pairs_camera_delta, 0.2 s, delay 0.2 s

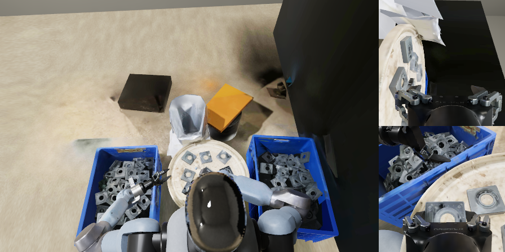R -10 381 1345, -60 35 72, 44 -61 66, 80. L -115 280 1332, 85 -44 27, -3 -56 -83, 103. Camera 1399, -3 -56 -82

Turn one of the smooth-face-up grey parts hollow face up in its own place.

R: position x=-4 y=+38 z=+39 rotation rx=+8.8 ry=+4.2 rz=-14.6 grip=-41 | L: position x=-2 y=-1 z=+0 rotation rx=+0.1 ry=-0.3 rz=-0.2 grip=+1
